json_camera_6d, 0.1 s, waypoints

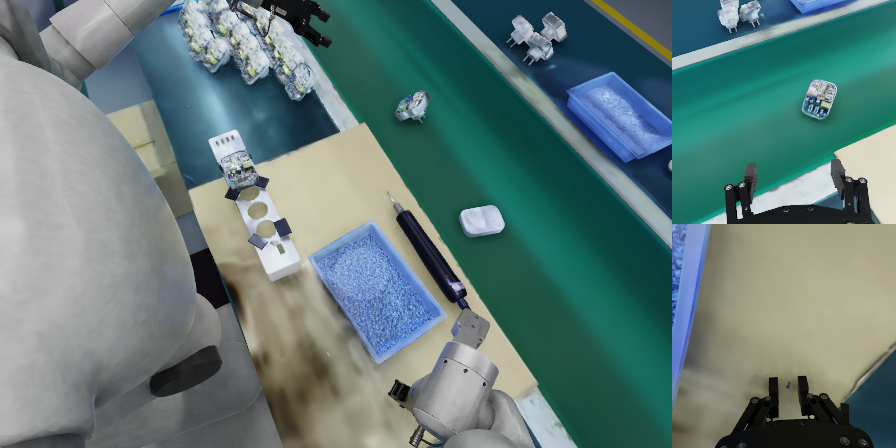R 122 294 620, 0 47 88, 83 49 -26, 18. L -25 -400 786, 82 20 54, 8 89 -44, 71. Camera 701, 0 -47 -88
{"right": {"position": [0.122, 0.294, 0.620], "rotation": [0.553, -0.737, 0.389, 0.833, 0.488, -0.260], "gripper": 0.018}, "left": {"position": [-0.025, -0.400, 0.786], "rotation": [0.567, -0.404, -0.718, 0.076, 0.893, -0.443], "gripper": 0.071}}

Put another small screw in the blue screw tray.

{"right": {"position": [0.122, 0.296, 0.624], "rotation": [0.544, -0.742, 0.392, 0.839, 0.479, -0.258], "gripper": 0.008}, "left": {"position": [-0.025, -0.400, 0.786], "rotation": [0.567, -0.404, -0.718, 0.076, 0.893, -0.443], "gripper": 0.071}}
